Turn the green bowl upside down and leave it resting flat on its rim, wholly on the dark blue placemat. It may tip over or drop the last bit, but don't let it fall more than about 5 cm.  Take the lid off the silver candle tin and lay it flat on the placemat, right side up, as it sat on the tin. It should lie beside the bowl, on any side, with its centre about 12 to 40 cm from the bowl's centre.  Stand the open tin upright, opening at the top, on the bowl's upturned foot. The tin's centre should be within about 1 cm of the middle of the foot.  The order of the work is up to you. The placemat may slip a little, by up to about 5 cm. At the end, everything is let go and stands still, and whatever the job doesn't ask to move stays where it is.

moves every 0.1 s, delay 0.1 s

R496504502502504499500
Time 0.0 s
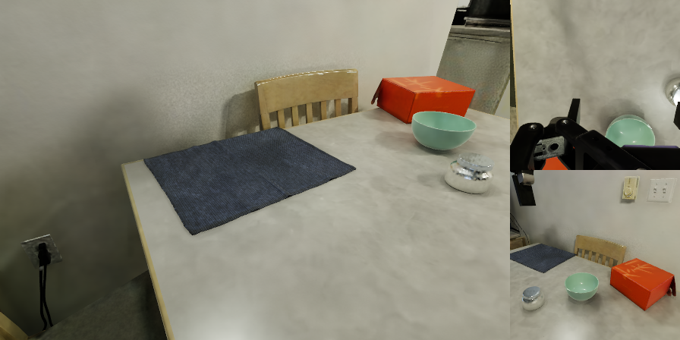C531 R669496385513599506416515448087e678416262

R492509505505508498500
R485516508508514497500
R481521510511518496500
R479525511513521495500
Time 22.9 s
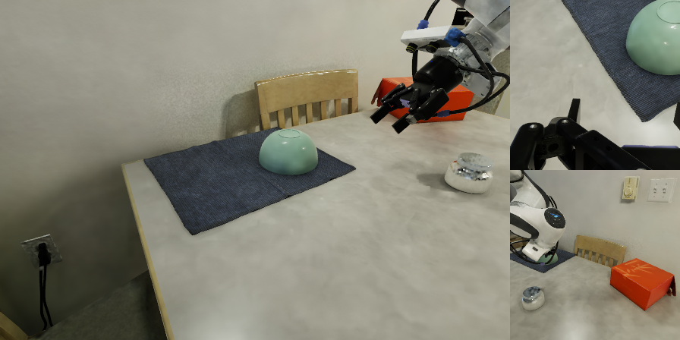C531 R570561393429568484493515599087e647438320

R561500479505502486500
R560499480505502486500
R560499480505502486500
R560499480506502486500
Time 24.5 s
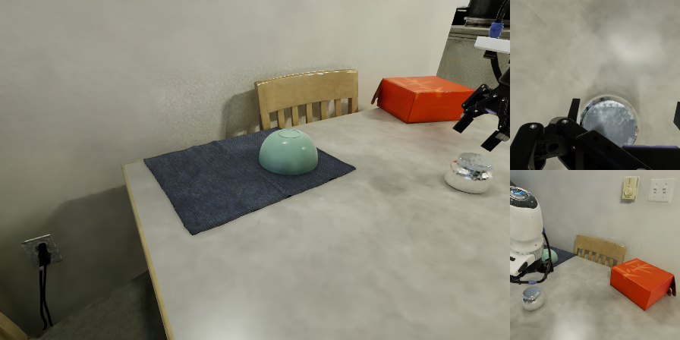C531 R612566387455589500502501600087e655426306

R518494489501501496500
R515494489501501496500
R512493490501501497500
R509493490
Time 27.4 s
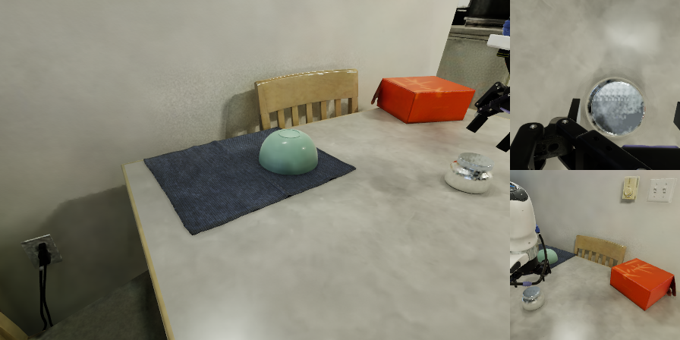C531 R616566384458591501503500600087e656425304

R500510498
R501521497
R501531498
R500537499
R499531501
R499522502
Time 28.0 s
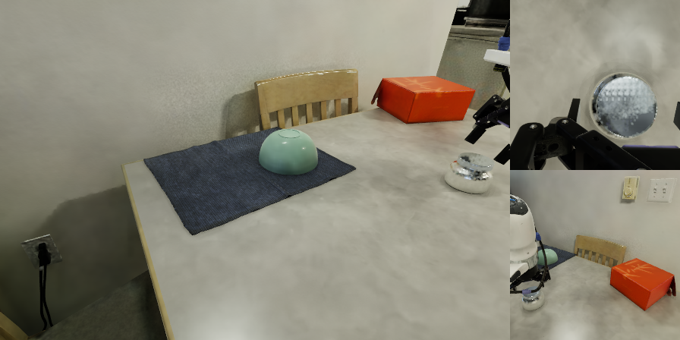C531 R617574383459591501504501600087e654427307

R499512504
R499506504
R499503504
R499502503
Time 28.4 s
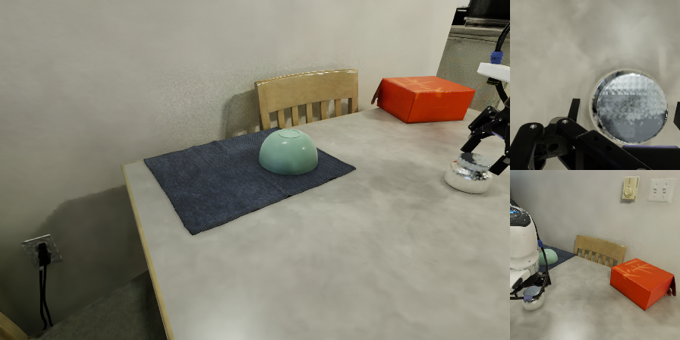C531 R617578383459591500503501600087e652429310

R499502502501500502460
R500501502501500502460
R500501502501500502460
R500500502501500502460
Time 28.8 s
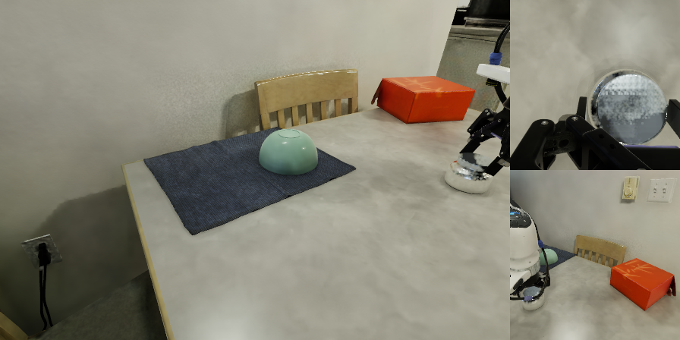C531 R617578383459591501504501600065e652430310

R499500502501500502460
R500500501501500501460
R500500500501500501460
R500500500501500500460
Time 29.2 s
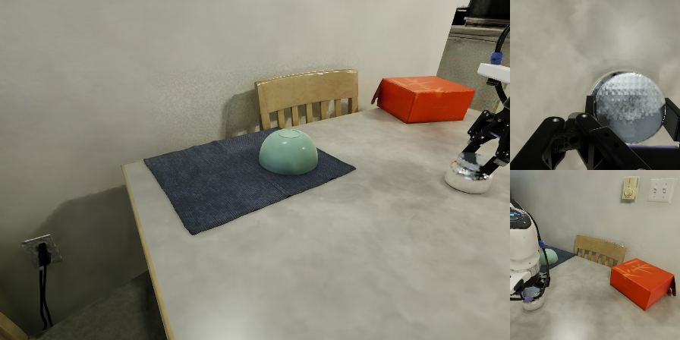C531 R616578384458591501504500600063e652430311

hold
hold
hold
hold
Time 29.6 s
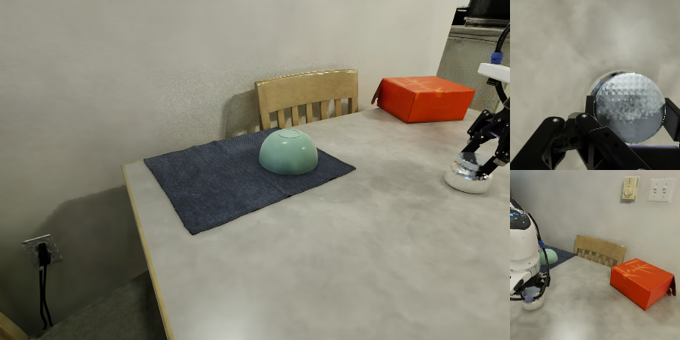C531 R616578384458591502503499600063e653429310

R501494499
R501488499
R501477499
R501465498
R501466498
R501472495
R501481490
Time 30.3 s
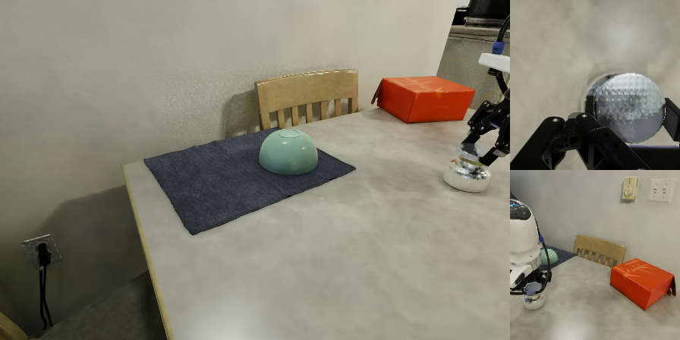C531 R616572386458591504503497600063e654428308

R502489488496500500490
R502492488496500500490
R502493491
R500493495
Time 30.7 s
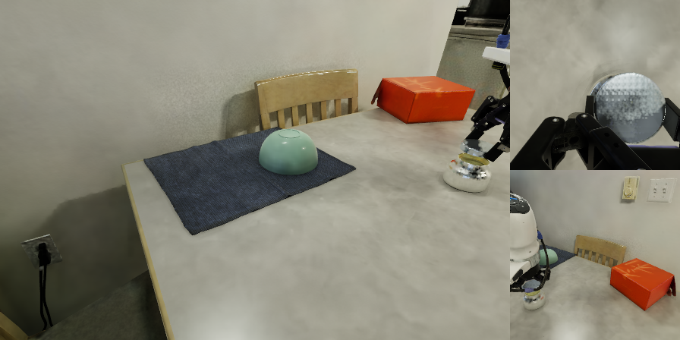C531 R617570384458591502503500600063e655426306

R500495497
R499498499
hold
hold
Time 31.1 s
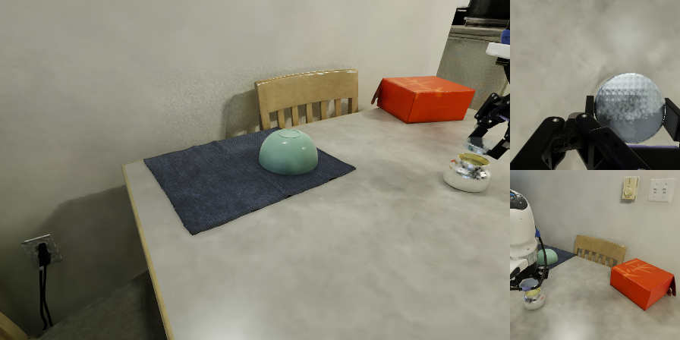C531 R616569383458591501504500600063e655425304

R500502502
R500502502
R500502502
R500502502
R500502502
R500502502
R500502502
R500502502
R500502502
R500502502
R500501502
R500501502
R500500502
R500500502
hold
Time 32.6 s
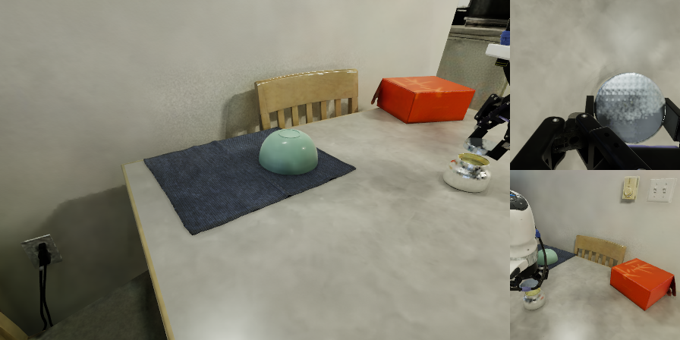C531 R616569383458591501504500600063e655425304

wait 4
R488497500
R475495499
R461492498
R451491496
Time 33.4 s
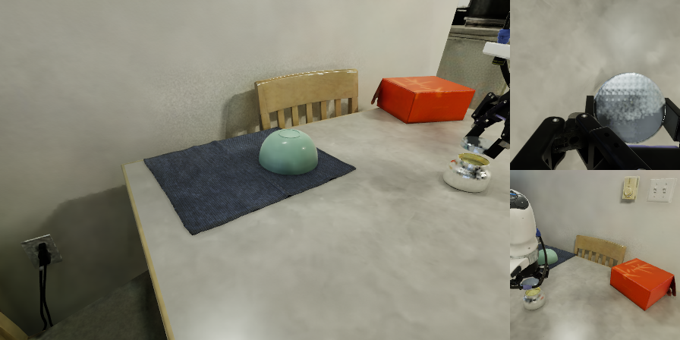C531 R612568384457590501503500600063e654425304

R448491496
R448494497
R450496498
R450498499
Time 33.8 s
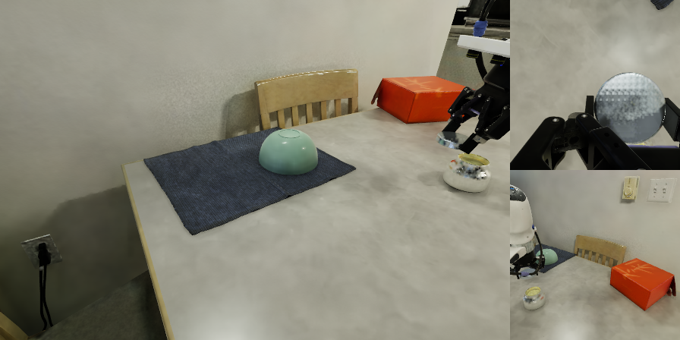C531 R597565382456590500502501600063e651426303

R463500500
R463502500
R460503500
R454502500
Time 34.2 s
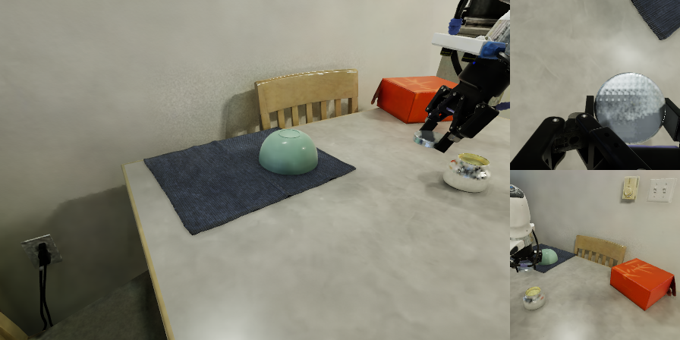C531 R586564382457590500502501600063e646427304

R462502500
R460503500
R458504500
R452504500
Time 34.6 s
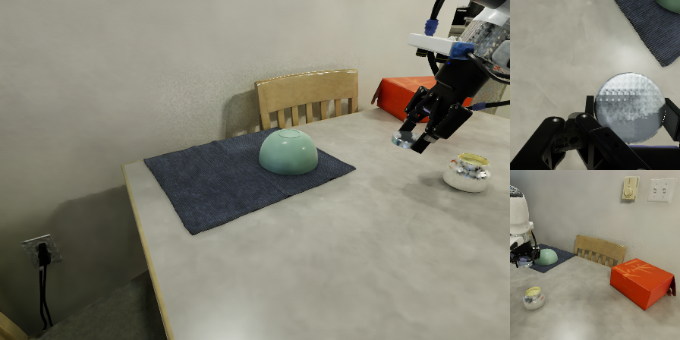C531 R573565381457590500502501600063e641430305

R460504500
R458504500
R457504500
R451504501
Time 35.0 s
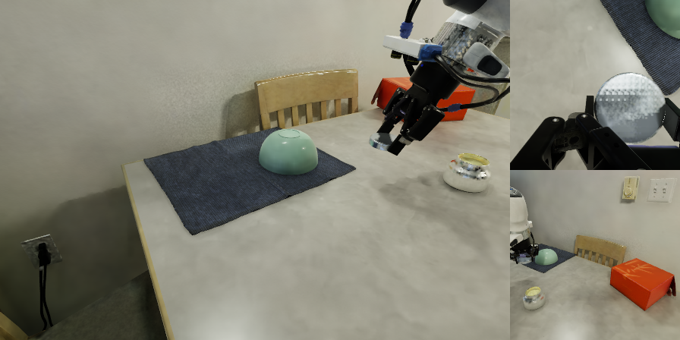C531 R561565381457590500502501600063e636433306

R460503501
R458504500
R456504500
R450504500
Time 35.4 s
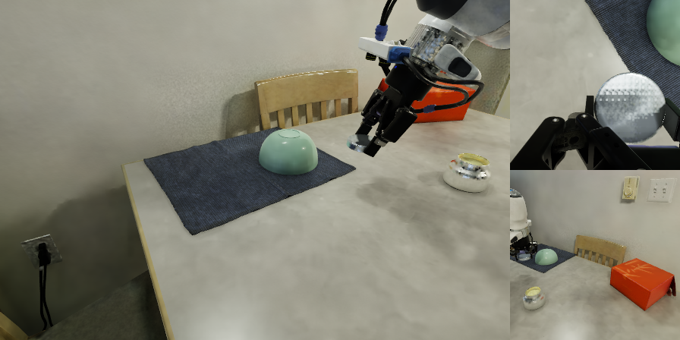C531 R551566381458591500502501600063e632436307

R459503501
R457504501
R456505501
R451505501
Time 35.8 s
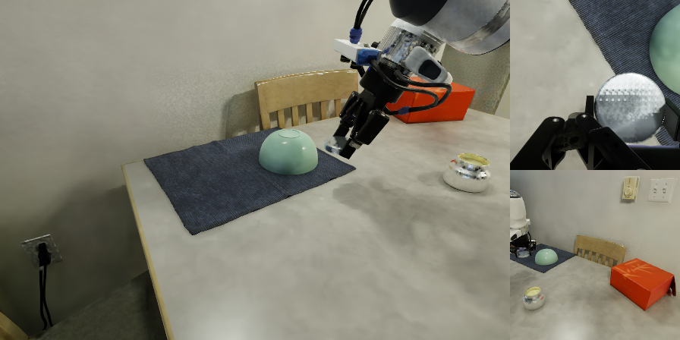C531 R540567380457590500502501600063e627441308

R459505501
R457506500
R455507500
R450508500
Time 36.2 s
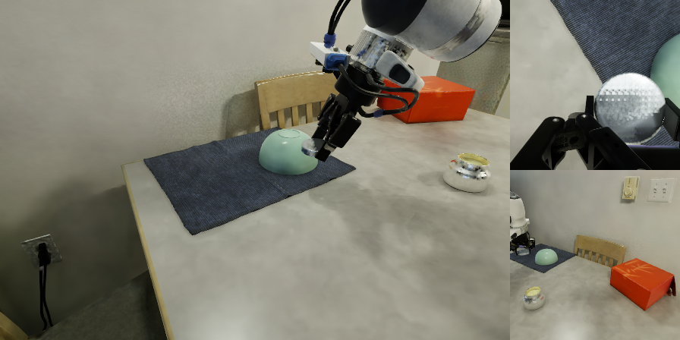C531 R527568380457590501503500600063e620447308

R459506499
R457508499
R455510499
R449511499
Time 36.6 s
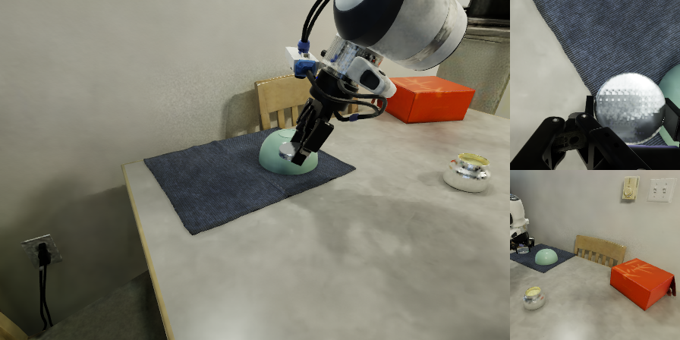C531 R517570380457591501503500600063e615453308

R458509499
R457513499
R456516499
R455517499
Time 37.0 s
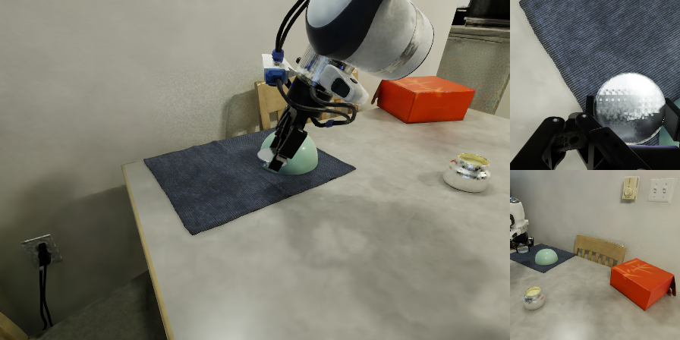C531 R505574379458591501503500600063e609463309

R462522500
R470524500
R477524500
R482519500
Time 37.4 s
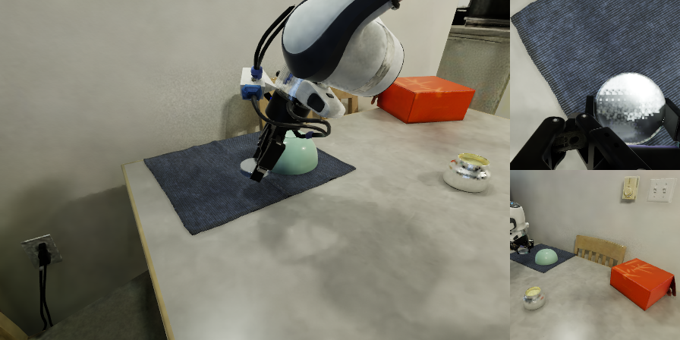C531 R499582379458591501503500600063e606471309

R486514500
R488510499
R490508498
R491507498
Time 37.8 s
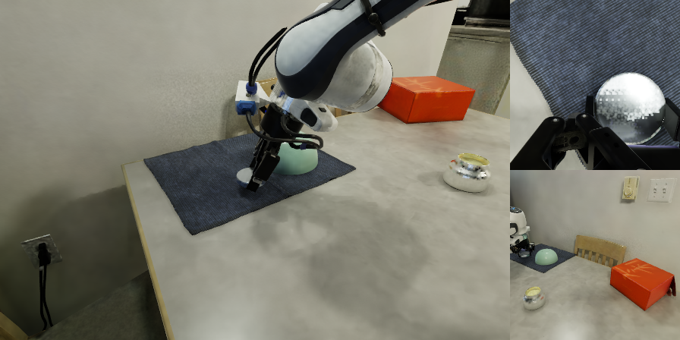C531 R498586380458591501503500600063e604476310

R491505497
R491505498
R492506498
R492504498500501500524
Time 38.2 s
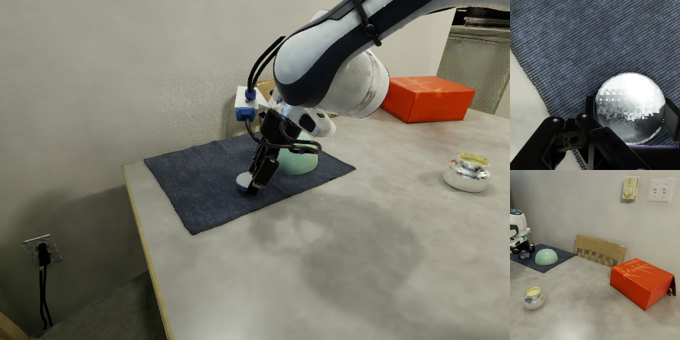C531 R497588380458591501503500600063e604478310

R492502498500501500524
R492499498500501501524
R492497498500501501518
R492497497500501501510
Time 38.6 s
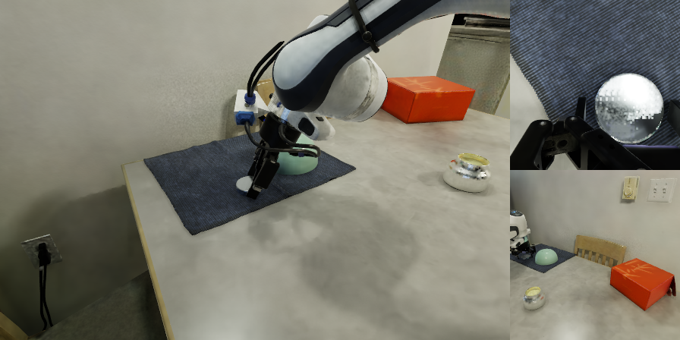C531 R497589380458591501503500600086e604479311

R492497497
R493498497
R495499497
R497500498
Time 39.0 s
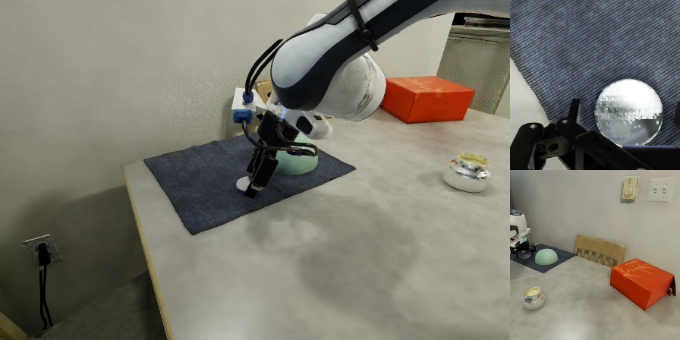C531 R495589379458591501503500600087e603479310

hold
hold
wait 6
R501487501
R501473500
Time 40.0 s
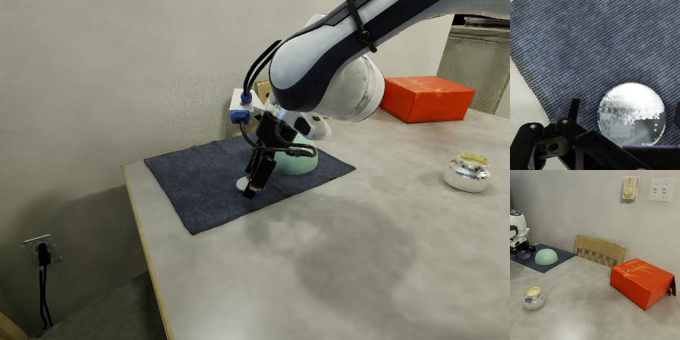C531 R495588379457590501504500600087e604478310

R514456500
R529443498
R545449495
R557459490498499498500
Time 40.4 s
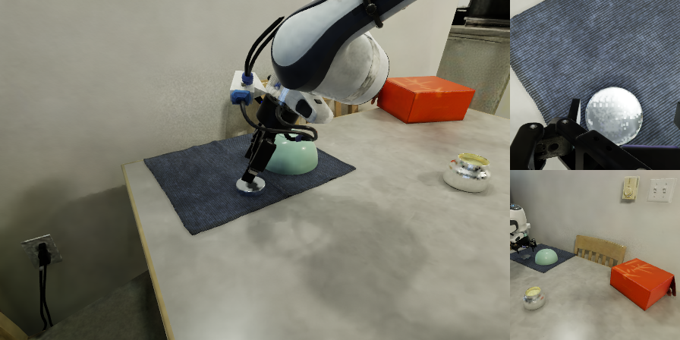C531 R498575383456590504505498600087e606470309

R563471487497498498500
R554481485497497498500
R554485484498498499500
R553486484
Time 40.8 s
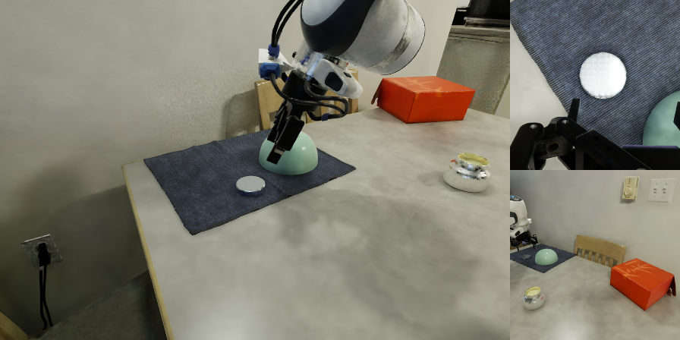C531 R512570384459591503505499600087e612458309

R557485484
R549486484498498501500
R550486485498497502500
R551486485498497502500
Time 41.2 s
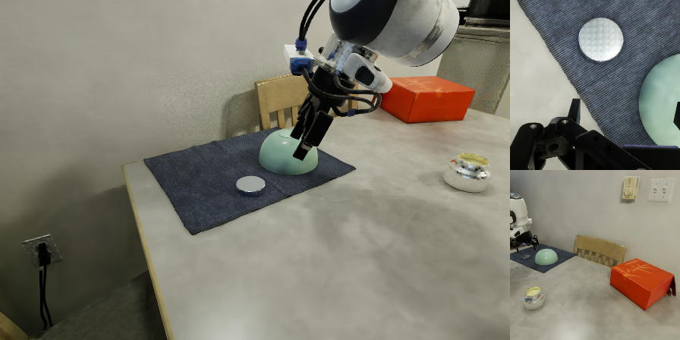C531 R523569384460591503505499600087e617451308

R555487485499498502500
R546488484499498502500
R547488483499498502500
R548488483499498502500
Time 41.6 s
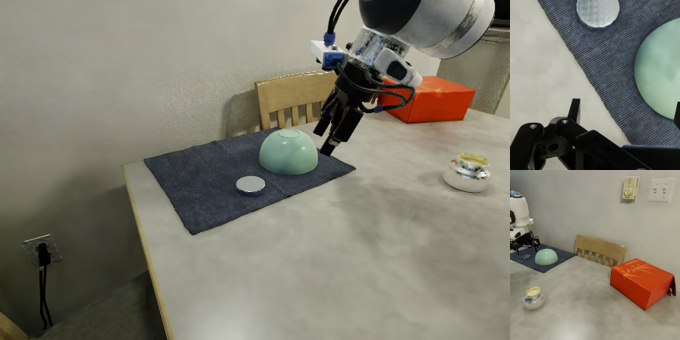C531 R535567385460591503505499600087e623445308

R553489484499498502500
R546489485499498502500
R547489485499498502500
R549489485499498502500
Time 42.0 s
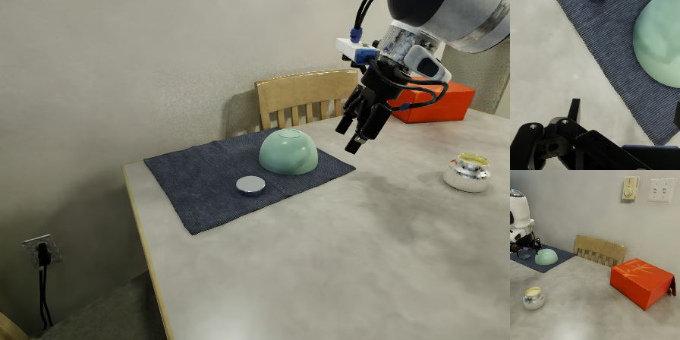C531 R548566385460591503505500600087e628439307

R553489484499498502500
R544489484500498502500
R545489484500498502500
R546489484500498502500
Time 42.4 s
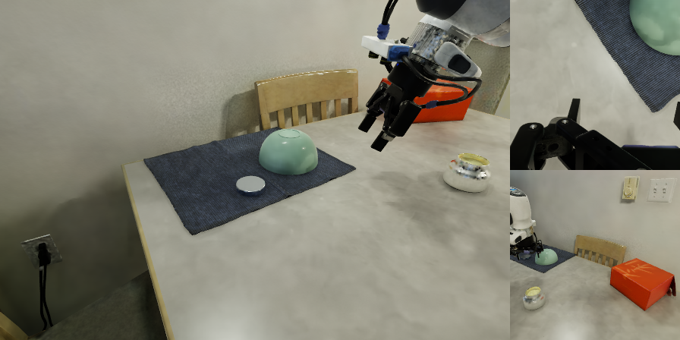C531 R560565386460591502505500600087e634435307

R551489484500498502500
R544490485500498502500
R546490485499498502500
R548491485499498502500
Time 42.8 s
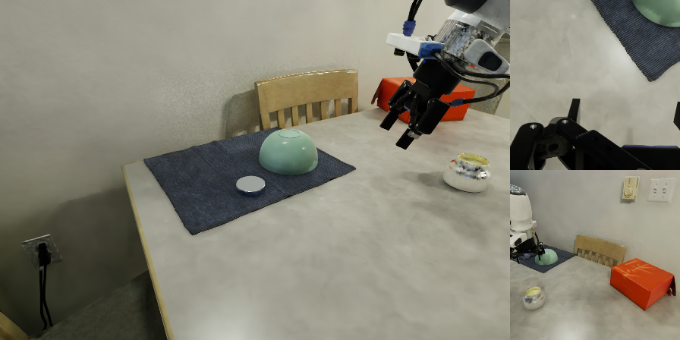C531 R574564387460592503505499600087e640431305

R552492484499498502500
R544492484499497503500
R544493483499497503500
R545494483499497503500
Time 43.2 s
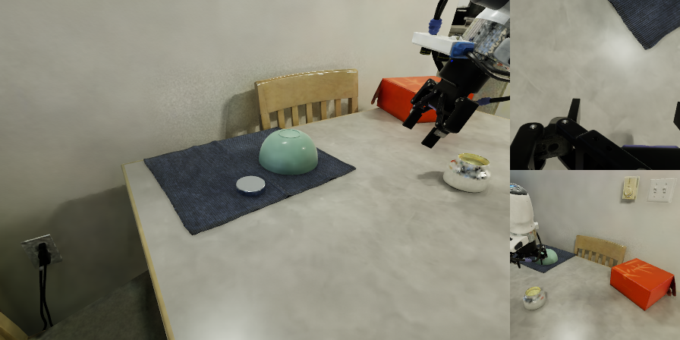C531 R585564387460592503505499600087e644429305

R550495483499498503500
R542495483498498503500
R542495483498498503500
R539496483499498503500
